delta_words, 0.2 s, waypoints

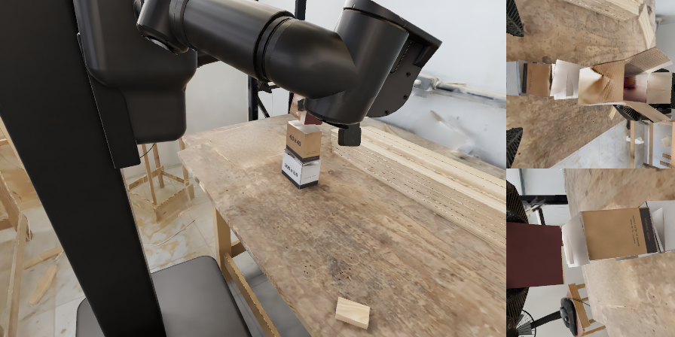R 174 297 854, -31 47 82, -95 -14 -28, 63. L 113 311 1026, 29 53 -79, -92 -6 -38, 94. Camera 576, 0 51 86, 100 0 0

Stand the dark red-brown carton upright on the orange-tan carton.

R left 1 down 6 away 22 tipnear 1 ccw 7 tipright 6 close 6 L right 0 open 1
